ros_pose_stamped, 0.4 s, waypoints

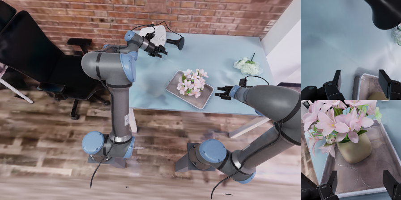R 416 -417 110, 31 85 -43, 82 -46 -33, 70. L 701 -45 127, 11 -78 -61, -19 -62 76, 58. Camera -172 11 1047, 46 2 -89, 6 -100 1
right_pose: {position: {x: 0.4165, y: -0.4166, z: 0.1099}, orientation: {x: -0.771, y: -0.349, z: -0.372, w: 0.382}}
right_gripper: {position: 0.0696}
left_pose: {position: {x: 0.7015, y: -0.0451, z: 0.1271}, orientation: {x: 0.896, y: -0.063, z: 0.093, w: 0.430}}
left_gripper: {position: 0.0584}

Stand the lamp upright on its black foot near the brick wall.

right_pose: {position: {x: 0.4167, y: -0.4167, z: 0.1101}, orientation: {x: -0.772, y: -0.354, z: -0.372, w: 0.376}}
left_pose: {position: {x: 0.7387, y: -0.0217, z: 0.1342}, orientation: {x: 0.859, y: 0.153, z: 0.135, w: 0.469}}
left_gripper: {position: 0.0653}
